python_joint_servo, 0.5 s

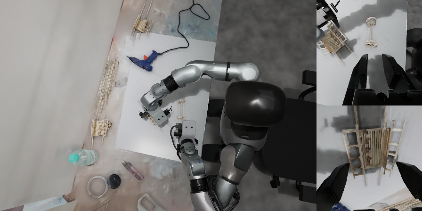R joints -100 -14 97 52 12 -11 69, 324 -3 34, -3 2 -100, 65 76 -1, 82. L joints -40 83 -39 -53 -62 43 -16, 165 48 91, 12 -68 -73, -98 -17 -1, 25. Camera 249 185 978, 5 -22 -97, -98 -22 0
right.servo_j([-1.745, -0.243, 1.700, 0.916, 0.215, -0.191, 1.211])
right.gripper.move(0.082)
left.servo_j([-0.700, 1.447, -0.679, -0.918, -1.077, 0.750, -0.281])
left.gripper.move(0.025)

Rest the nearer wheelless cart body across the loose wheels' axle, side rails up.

right.servo_j([-1.733, -0.224, 1.710, 0.950, 0.204, -0.205, 1.208])
left.servo_j([-0.587, 1.617, -0.624, -0.911, -1.059, 0.575, -0.355])
left.gripper.move(0.026)
